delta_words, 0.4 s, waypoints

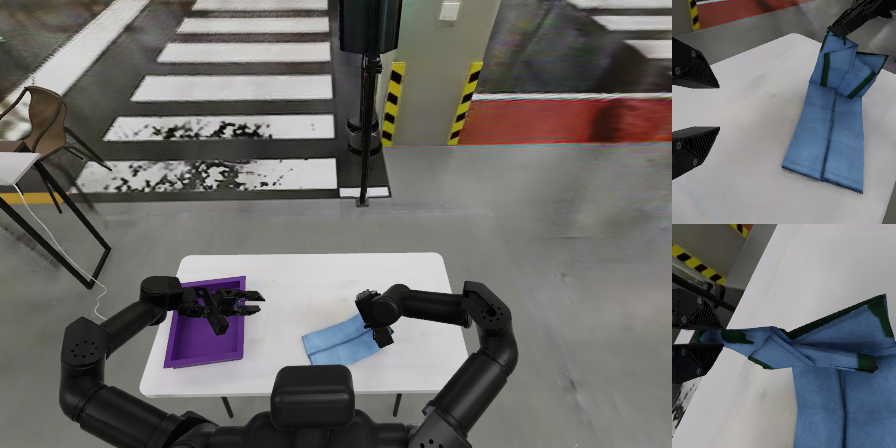R 120 1106 613, 8 77 63, -90 33 -29, 12. L -261 1088 574, 71 63 31, -45 75 -49, 35. Camera 1313, 0 76 65, 100 0 0

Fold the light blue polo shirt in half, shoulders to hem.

R left 49 up 8 near 20 tipaway 1 ccw 2 tipright 2 close 12 L right 0 tipaway 0 open 1
